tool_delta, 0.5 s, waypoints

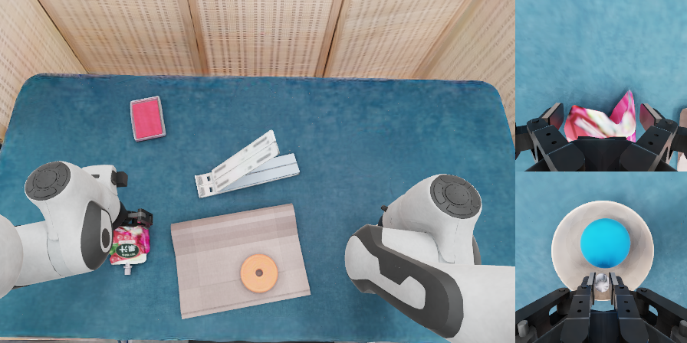R 275 796 150, 0 100 0, -54 0 -84, 16. L -306 838 189, 4 100 1, 100 -4 7, 85. Camera 866, 0 93 37, 100 -1 0

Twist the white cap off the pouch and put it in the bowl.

R500500510500500500515 L499503425500500500499
